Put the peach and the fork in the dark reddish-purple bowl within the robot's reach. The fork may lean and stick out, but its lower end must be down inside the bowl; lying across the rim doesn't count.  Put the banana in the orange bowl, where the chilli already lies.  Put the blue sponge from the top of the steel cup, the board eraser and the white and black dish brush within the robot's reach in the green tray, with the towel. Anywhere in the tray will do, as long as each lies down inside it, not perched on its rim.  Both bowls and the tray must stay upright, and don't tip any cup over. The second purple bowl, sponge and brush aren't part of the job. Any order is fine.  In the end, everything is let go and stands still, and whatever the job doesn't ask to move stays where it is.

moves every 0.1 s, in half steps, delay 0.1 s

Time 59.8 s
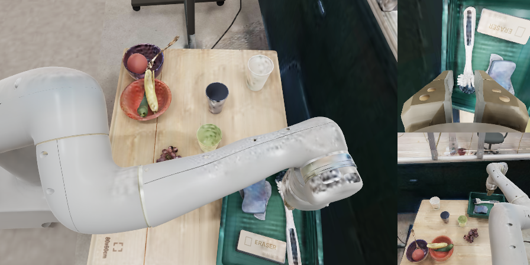C563 R562676291524597499403524498032e454596296

hold
hold
hold
hold
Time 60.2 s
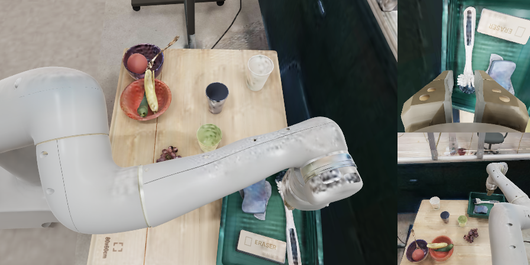C563 R562676291524597499403524498032e454596296

done
